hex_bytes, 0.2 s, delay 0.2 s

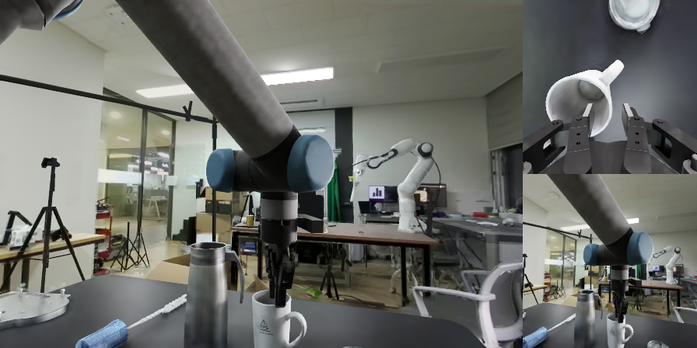R 35 203 540, -1 100 5, 24 5 -97, 33. Camera 350, 0 -8 100, 100 -1 0

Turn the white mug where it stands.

800800800800800800FFF
